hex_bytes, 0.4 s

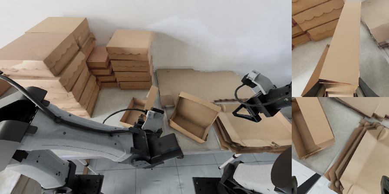R 341 361 289, -27 87 40, 84 1 54, 94. L -15 431 298, -6 28 96, 93 35 -5, 30. Camera 572, -2 72 70, 100 3 0

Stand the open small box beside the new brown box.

8008008008008008000B28078197E87EA8087FDB79
